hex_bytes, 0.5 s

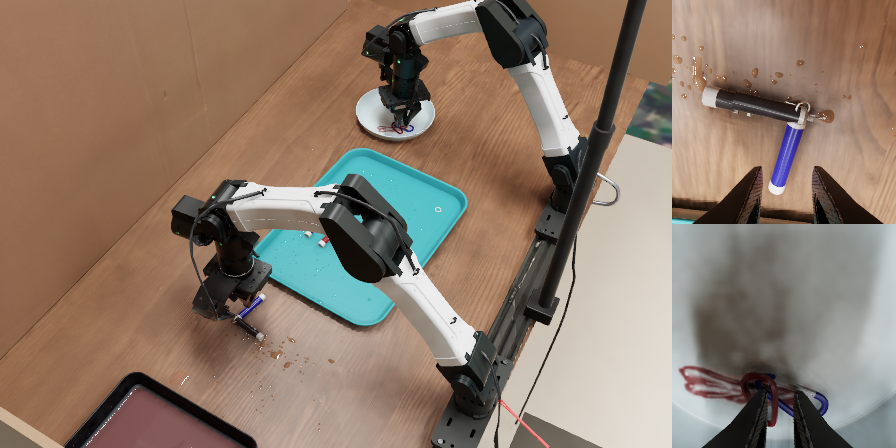R 152 1096 1263, 1 100 -1, 96 -1 27, 16. L -166 1064 747, 1 100 -1, -88 2 47, 28. Camera 1120, 0 76 66, 100 0 0

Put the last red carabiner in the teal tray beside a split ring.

800800800800800800E447FA7F8801800800800B4E
